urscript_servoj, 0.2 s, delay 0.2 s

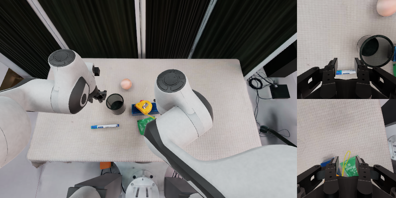R joints 47 -12 -21 -150 -14 134 93, 373 -88 184, -1 -12 -99, -98 20 -2, 35. L joints 14 -3 -15 -148 0 145 -50, 442 246 147, 0 1 -100, 7 -100 -1, 35. Camera 198 1 840, 36 0 -93, 6 -100 2
servoj([0.8147, -0.2089, -0.3669, -2.6145, -0.2527, 2.3419, 1.6257]) # right
rq_move(150) # right
servoj([0.2448, -0.0490, -0.2574, -2.5820, -0.0004, 2.5348, -0.8697]) # left
rq_move(151) # left

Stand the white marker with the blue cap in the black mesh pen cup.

servoj([0.8902, -0.0766, -0.3046, -2.5286, -0.1809, 2.3747, 1.6771]) # right
servoj([0.2850, -0.2215, -0.1682, -2.7025, -0.0600, 2.4799, -0.6814]) # left
